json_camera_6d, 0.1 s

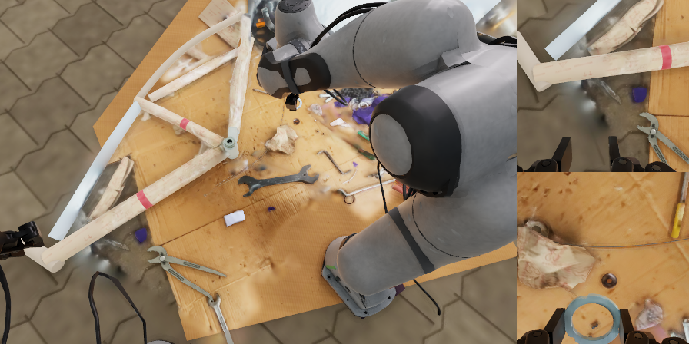R 112 -221 944, 11 36 93, 22 -92 33, 47. L -441 141 576, -8 21 97, 89 -44 16, 33. Camera 951, 0 -36 -93
{"right": {"position": [0.112, -0.221, 0.944], "rotation": [-0.970, -0.164, 0.179, 0.216, -0.917, 0.334], "gripper": 0.047}, "left": {"position": [-0.441, 0.141, 0.576], "rotation": [-0.459, -0.875, 0.152, 0.885, -0.436, 0.163], "gripper": 0.033}}

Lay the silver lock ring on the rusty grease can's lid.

{"right": {"position": [0.114, -0.259, 0.952], "rotation": [-0.973, -0.156, 0.172, 0.209, -0.912, 0.354], "gripper": 0.007}, "left": {"position": [-0.441, 0.141, 0.576], "rotation": [-0.459, -0.876, 0.151, 0.885, -0.436, 0.163], "gripper": 0.033}}
